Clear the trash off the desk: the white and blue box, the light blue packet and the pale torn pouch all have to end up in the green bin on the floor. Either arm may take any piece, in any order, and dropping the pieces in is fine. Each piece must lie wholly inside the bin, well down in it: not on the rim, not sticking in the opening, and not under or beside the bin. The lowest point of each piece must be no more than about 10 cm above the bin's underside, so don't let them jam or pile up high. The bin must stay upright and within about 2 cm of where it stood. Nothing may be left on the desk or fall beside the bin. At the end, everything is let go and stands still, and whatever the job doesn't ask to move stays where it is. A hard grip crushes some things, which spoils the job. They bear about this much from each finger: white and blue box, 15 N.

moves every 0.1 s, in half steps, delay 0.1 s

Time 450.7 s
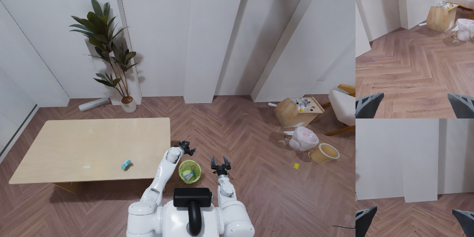C551 R591782384498512599600506501085e580756244 L540787409564550558567500426071e467754299

L458498481501496506514
L419498467503494512508
L396498456502492515500
L380494449503492517500
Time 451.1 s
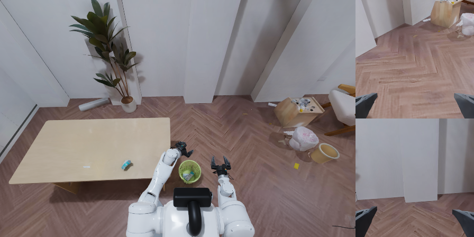C551 R591782384498512599600506501085e580756244 L529786405559553561569505428084e461756293

L377494444504492518500
L371494443505490520500
L372494440503490520500
L370494441503490520500
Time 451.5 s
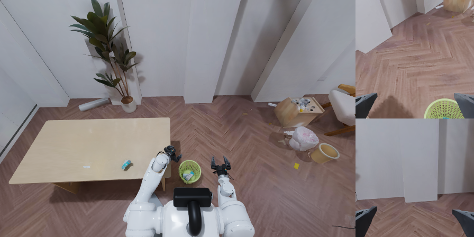C551 R591782384498512599600506501085e580756244 L505785394548558566572516433084e445756279

L371494443504490521500
L372494440503490520500
L370494441503492520500
L370494441504492521500
